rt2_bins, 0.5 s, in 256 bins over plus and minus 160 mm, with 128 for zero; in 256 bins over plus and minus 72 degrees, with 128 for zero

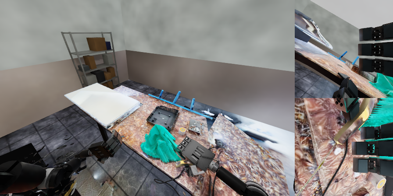R 325 -232 36, 9 -20 -98, -100 -4 -9, 13, tips -114 -69 128, -102 -102 121, -65 -104 119, -43 -121 111. L 480 207 28, 94 -28 -20, 7 -39 92, 33, tips -111 67 130, -102 104 129, -78 123 129, -55 142 122. Base. Camera 34 1 689, 83 0 -55, 0 -100 0

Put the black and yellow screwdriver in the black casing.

0 129 127 156 127 128 128 229 128 128 128 128 128 128 128 128 128 128 128 128 128 128 128 128 128 128 183 128 128 128 128 128 128 128 128 128 128 128 128 128 128 128
